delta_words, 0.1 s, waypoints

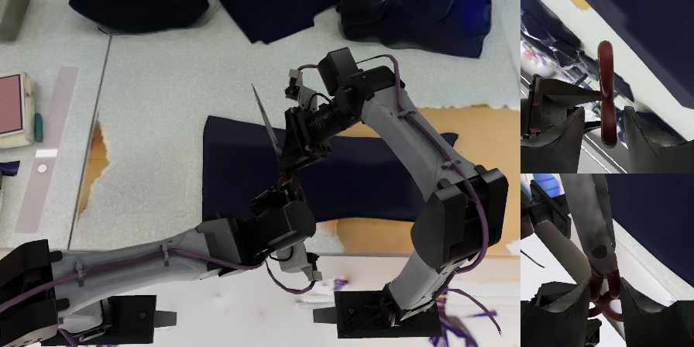R 79 682 290, -70 70 -16, 66 71 24, 28. L 82 677 241, 48 65 59, -73 67 -14, 37. Camera 852, 4 93 37, 100 -4 0

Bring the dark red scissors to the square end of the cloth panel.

R near 1 tipaway 0 close 28 L up 1 away 1 tipaway 0 close 37
